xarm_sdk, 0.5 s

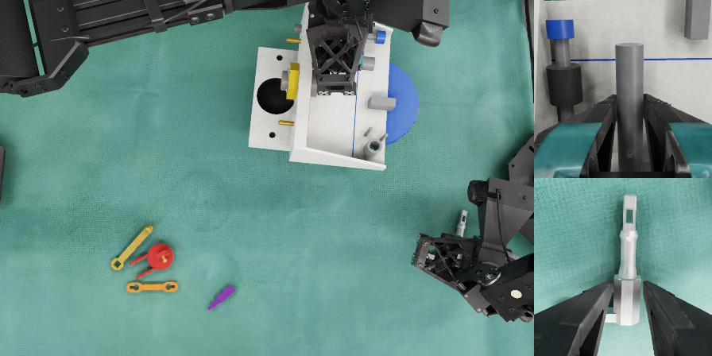R -90 -292 18, 29 -15 -95, -25 -97 8, 18. L 152 -103 133, -2 -26 -97, -100 7 0, 17. Camera -143 22 801, 20 -4 -98, 2 -100 4
right.set_servo_cartesian([-89.7, -292.1, 18.0, 175.3, -18.3, -12.9])
right.set_gripper_position(214)
left.set_servo_cartesian([152.3, -102.6, 133.3, -180.0, -15.0, -93.9])
left.set_gripper_position(211)

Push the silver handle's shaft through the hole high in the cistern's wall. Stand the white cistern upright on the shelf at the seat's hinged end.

right.set_servo_cartesian([-88.8, -288.3, 57.9, 175.1, -18.2, -11.4])
right.set_gripper_position(0)
left.set_servo_cartesian([147.7, -105.1, 163.3, -178.0, -17.2, -93.0])
left.set_gripper_position(0)
